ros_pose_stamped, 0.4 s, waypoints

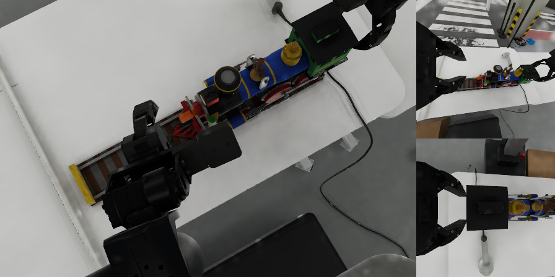R 446 -440 105, 1 22 -98, 100 -4 0, 74. L 429 3 277, 48 -25 -84, -86 7 -51, 50. Camera 216 34 1101, 18 -11 -98, -52 -86 0
right_pose: {position: {x: 0.4463, y: -0.4399, z: 0.1046}, orientation: {x: -0.717, y: -0.689, z: -0.080, w: 0.076}}
right_gripper: {position: 0.0744}
left_pose: {position: {x: 0.4288, y: 0.0028, z: 0.2773}, orientation: {x: -0.629, y: 0.723, z: -0.265, w: 0.104}}
left_gripper: {position: 0.0497}

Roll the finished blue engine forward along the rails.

right_pose: {position: {x: 0.4463, y: -0.4362, z: 0.0971}, orientation: {x: -0.716, y: -0.689, z: -0.079, w: 0.078}}
right_gripper: {position: 0.0760}
left_pose: {position: {x: 0.4277, y: 0.0036, z: 0.2740}, orientation: {x: -0.632, y: 0.723, z: -0.261, w: 0.102}}
left_gripper: {position: 0.0496}
